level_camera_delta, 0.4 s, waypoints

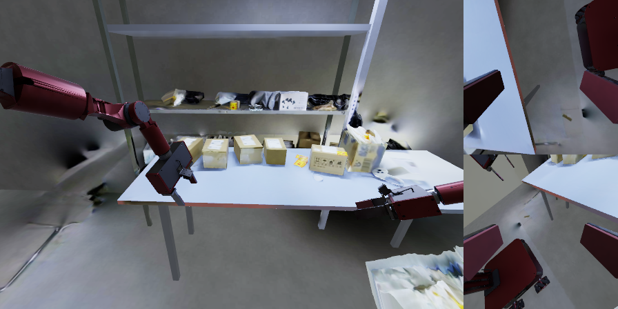R 366 387 441, -78 54 32, 55 35 76, 92. L -148 400 545, 30 94 13, -25 21 -94, 91. Base. Head 0 26. Camera 572, 0 44 90, 100 0 0

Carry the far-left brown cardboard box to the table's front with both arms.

R408497537494470458499 L500500500500500500501 B500500500
